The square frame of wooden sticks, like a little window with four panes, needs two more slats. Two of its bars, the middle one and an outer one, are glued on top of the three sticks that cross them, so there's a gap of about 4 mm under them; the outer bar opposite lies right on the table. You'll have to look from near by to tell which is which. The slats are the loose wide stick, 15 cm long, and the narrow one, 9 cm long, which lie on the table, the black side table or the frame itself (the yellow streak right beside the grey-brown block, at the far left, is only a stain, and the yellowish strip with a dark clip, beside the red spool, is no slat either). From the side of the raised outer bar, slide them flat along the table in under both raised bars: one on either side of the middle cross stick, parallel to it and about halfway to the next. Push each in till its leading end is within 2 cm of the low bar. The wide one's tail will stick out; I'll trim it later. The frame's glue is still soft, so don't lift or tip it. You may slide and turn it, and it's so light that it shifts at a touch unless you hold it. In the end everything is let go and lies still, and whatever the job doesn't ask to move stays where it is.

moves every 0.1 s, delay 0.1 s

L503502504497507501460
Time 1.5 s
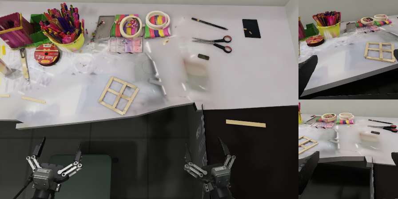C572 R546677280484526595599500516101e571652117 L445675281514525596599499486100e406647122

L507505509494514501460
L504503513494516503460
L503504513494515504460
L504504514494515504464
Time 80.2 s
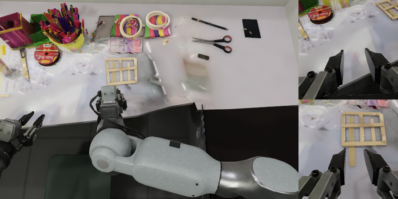C572 R476693323494568573600498509029e570632243 L421686300521561577597498475030e359590179

hold
hold
hold
hold
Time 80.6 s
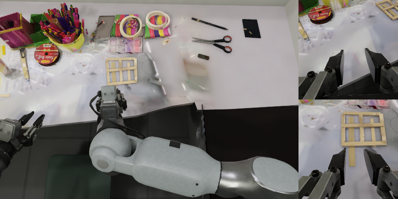C572 R476693323494568573600498509029e570632243 L421686300521561577597498475030e359590179

done
